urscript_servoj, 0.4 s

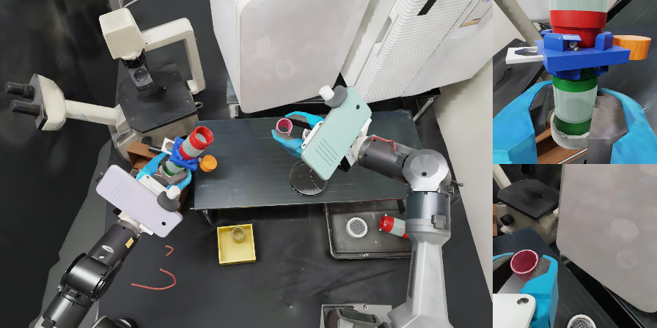R joints -10 79 -80 56 65 56, 402 -144 301, 65 60 -47, 74 -64 20, 34. L joints -29 61 -52 10 24 154, 370 107 215, 82 -42 -40, -57 -72 -41, 33. Camera 57 -44 910, 40 -2 -92, -5 -100 0
servoj([-0.1798, 1.3843, -1.3963, 0.9728, 1.1334, 0.9831]) # right
rq_move(183) # right
servoj([-0.5070, 1.0625, -0.9102, 0.1736, 0.4141, 2.6904]) # left
rq_move(186) # left

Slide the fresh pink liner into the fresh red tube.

servoj([-0.1464, 1.4222, -1.4212, 1.1551, 1.1788, 1.2455]) # right
rq_move(186) # right
rq_move(255) # left
